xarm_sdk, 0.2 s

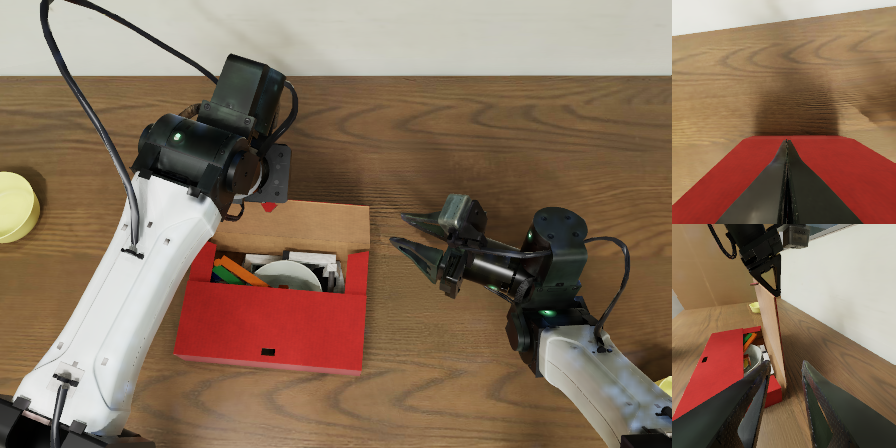R 397 -85 173, 43 89 -18, 90 -43 0, 33. L 460 106 207, 42 -2 -91, -9 -100 -2, 0. Camera 151 3 818, 37 0 -93, 1 -100 0
right.set_servo_cartesian([396.9, -84.9, 173.3, -179.6, -79.7, 64.0])
right.set_gripper_position(304)
left.set_servo_cartesian([460.0, 105.8, 207.0, -178.6, -24.8, -5.7])
left.set_gripper_position(0)

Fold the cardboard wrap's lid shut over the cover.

right.set_servo_cartesian([396.8, -84.9, 173.2, -179.7, -79.7, 64.1])
right.set_gripper_position(306)
left.set_servo_cartesian([458.9, 108.9, 214.4, -179.5, -25.7, -4.7])
